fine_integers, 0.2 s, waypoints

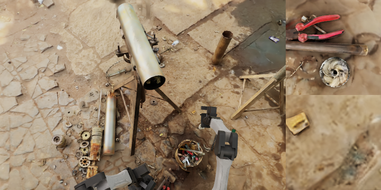R 510 -346 39, 37 0 -93, 1 -100 0, 9. L 87 85 140, -26 -43 -87, -85 52 0, 74. Camera 39 75 1387, 46 3 -89, 7 -100 1
51020,-34594,3949,-30845,-108,-5845,943,8694,8458,14045,13012,-23249,3507,7400

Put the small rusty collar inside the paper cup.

50960,-34583,3883,-30838,-95,-6007,1552,8673,8519,13979,13038,-23236,3497,7362
